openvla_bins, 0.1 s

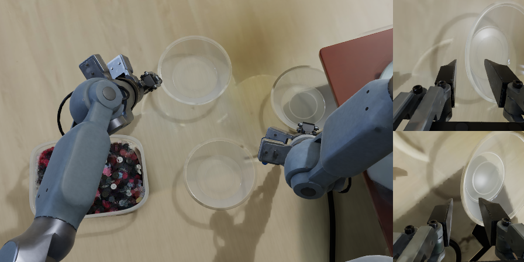R 229 8 1385, 11 -20 97, 20 -95 -22, 30. L -95 -105 1418, 29 -19 94, 79 -51 -35, 31. Camera 1428, 0 -27 -96

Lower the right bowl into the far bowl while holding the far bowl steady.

129 125 138 128 128 128 75 133 125 137 128 129 128 76
